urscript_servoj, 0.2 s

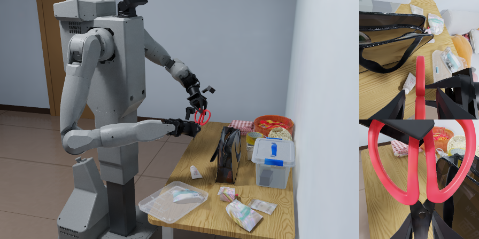R joints 1 -25 27 110 -6 -20 46, 453 40 217, 26 91 -33, 96 -27 2, 22. L joints 14 58 -41 -130 103 21 -37, 460 90 292, 57 -55 -61, -23 -82 53, 35. Torso joints -227. Base. Head 0 57. Camera 1084 -1593 907, -38 86 -34, 91 41 0
servoj([0.0130, -0.4330, 0.4644, 1.9131, -0.1108, -0.3437, 0.8027]) # right
rq_move(194) # right
servoj([0.2434, 1.0074, -0.7192, -2.2766, 1.7957, 0.3698, -0.6501]) # left
rq_move(156) # left
set_torso([-0.227])
set_base([0.000, 0.000, 0.0000])
set_head([0.0001, 0.9940])

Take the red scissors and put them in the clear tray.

rq_move(255) # right
servoj([0.2422, 1.0223, -0.7104, -2.2892, 1.8096, 0.3661, -0.6487]) # left
rq_move(152) # left
set_base([0.000, 0.000, -0.0002])
